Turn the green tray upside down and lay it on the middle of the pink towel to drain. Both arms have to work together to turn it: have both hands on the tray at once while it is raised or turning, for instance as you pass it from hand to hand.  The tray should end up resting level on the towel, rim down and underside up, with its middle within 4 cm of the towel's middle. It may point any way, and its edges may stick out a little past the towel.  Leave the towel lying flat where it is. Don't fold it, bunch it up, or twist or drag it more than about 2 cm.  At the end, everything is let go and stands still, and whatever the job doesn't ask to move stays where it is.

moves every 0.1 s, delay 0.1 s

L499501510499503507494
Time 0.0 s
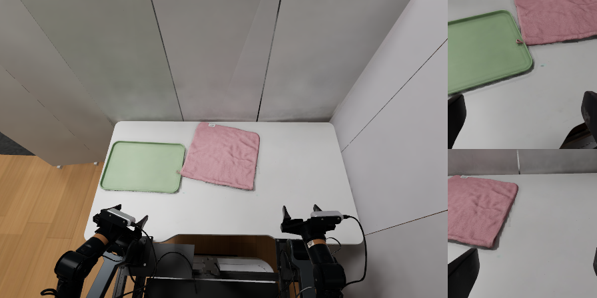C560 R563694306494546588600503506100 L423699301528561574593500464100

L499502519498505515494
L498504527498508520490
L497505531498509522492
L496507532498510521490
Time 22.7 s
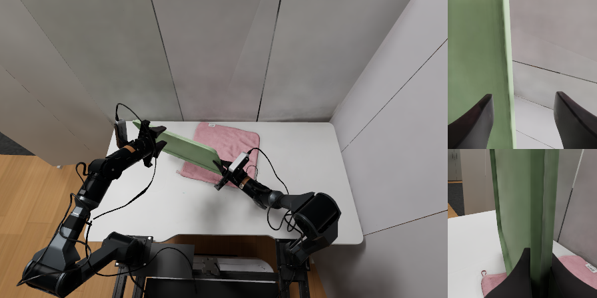C560 R491701353424507565563483576009 L447664358545545577513412545054

R508493507512495487492 L492483486500500501505
R511493509514494485492 L493487489
R514493512517494483492 L495491492
R515494512518494481492 L496495496
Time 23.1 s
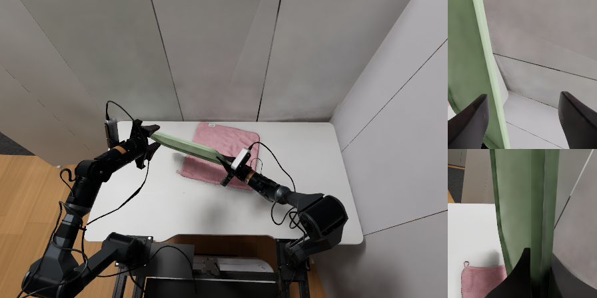C560 R494698356422509561555464575009 L445658353546546576513412545060

R515497512518494481492 L497498498
R516499513518494481492 L498499499
R516502513518495481492 L498499499
R516504514518495481492 L498499499
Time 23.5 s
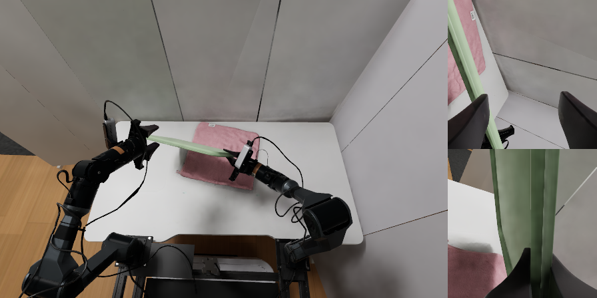C560 R499696360419511557540440569009 L444658353545546576513412545060

R517507514518495481492
R518509515517495482492
R517513515517495482492
R517515515517495482492
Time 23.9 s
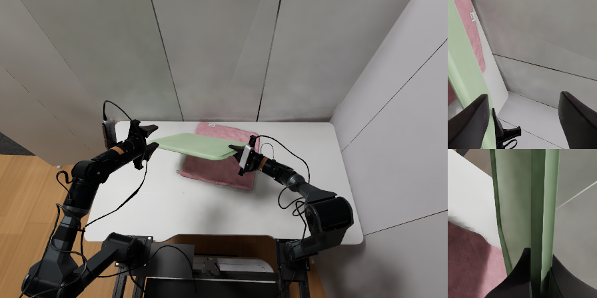C560 R505697364418515554523421557009 L444657352545546577513412545060

R517517515517495482492
R518518516517496482492
R518520516517496482492
R518522516517496482492
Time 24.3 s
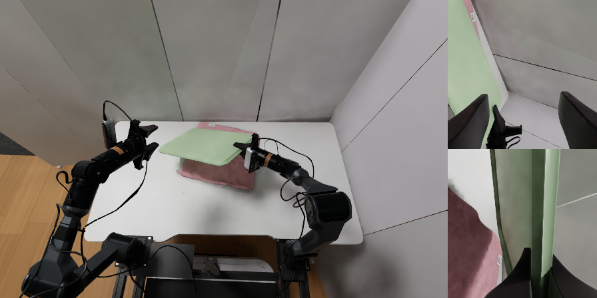C560 R510700369417520552504409541009 L444657352545546577513412545060

R518523516517496482492
R519524517517496482492
R515529514513497485492
R512535511510498488492
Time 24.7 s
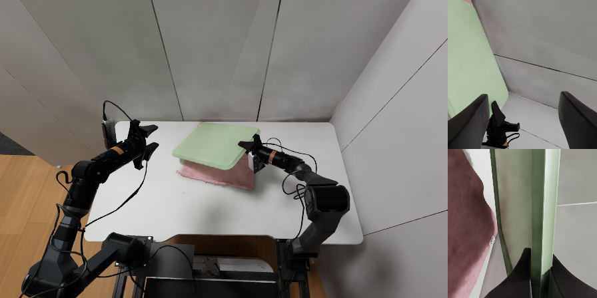C560 R515706373418524551485404522009 L444657352545546577513412545060

R513541503502499488514
R516546497496501487510
R516543497492503488506
R518552492490502484511
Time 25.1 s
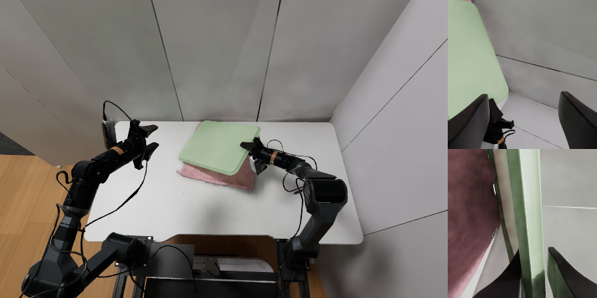C560 R518712374418527550477404514019 L444657352545546577513412545060

R521561489487502481511
R521563487486502480506
R522565486485503479513
R522566486485503479513
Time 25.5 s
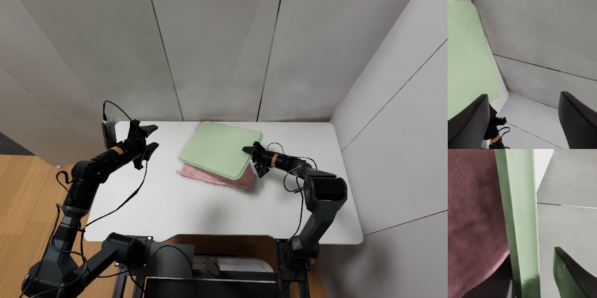C560 R521722373422540548466408520033 L444657352545546577513412545060

R521561486486503481506
R520560486486502480509
R519560485485502480509
R518555486486502481509
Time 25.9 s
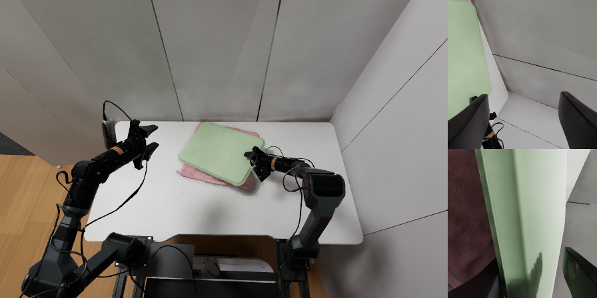C560 R525735371429555544453417529048 L444657352545546577513412545060

R515548488488502482506
R519534488492502486507
R523524486495501489505
R529517482496501492506
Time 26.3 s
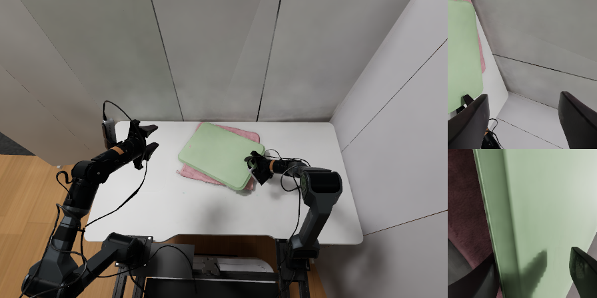C560 R527743369435565539445424536059 L444657352545546577513412545060

R533512478497501494500
R530498479500503495510
R524489482503504496509
R520488485503504496500
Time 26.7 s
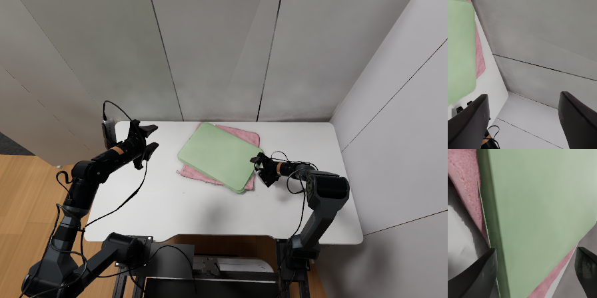C560 R534739366435564542447423535070 L444657352545546577513412545060

R516500487500503495500
R515504487499504494508
R515507486498504494508
R515507486498504495500
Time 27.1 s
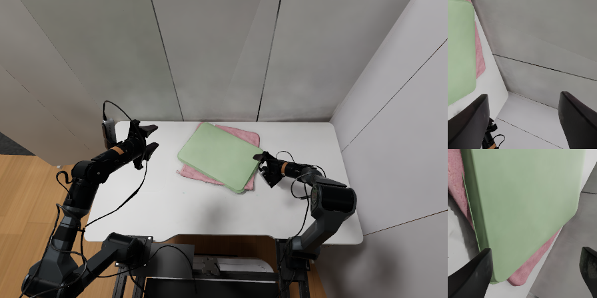C560 R536731364435559548449420531077 L444657352545546577513412545060

R514509488498504495500
R513511488497504495500
R512512489497504494500
R512513490497504494500
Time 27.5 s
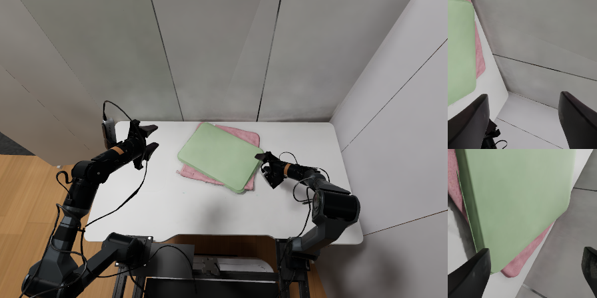C560 R538727363435557551450418529079 L444657352545546577513412545060

R512513490496504494500
R513513490496504495500
R512516491495504495500
R511520491495503494500
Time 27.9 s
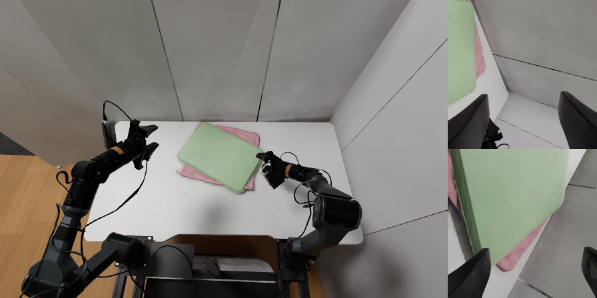C560 R539723362436555553451417527079 L444657352545546577513412545060

R510522491494503494500
R510522491494503494500
R510522492494503494500
R510522492494503494500
R509519494495502494500
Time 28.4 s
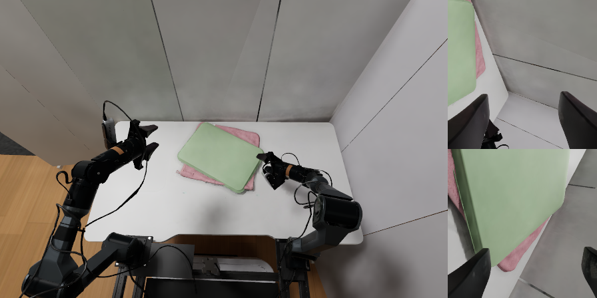C560 R539724361436556553451417528079 L444657352545546577513412545060

R508514497497502495500
R505509498498501497500
R503506499
R501503500
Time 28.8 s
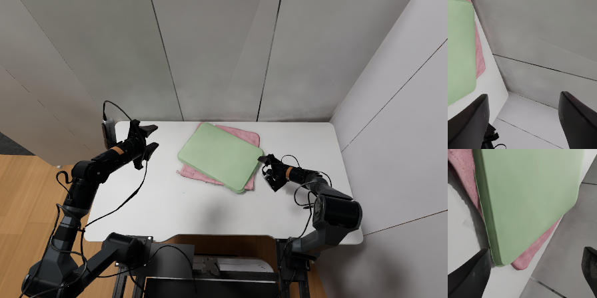C560 R541728360440560552449420532079 L444657352545546577513412545060

hold
hold
hold
hold
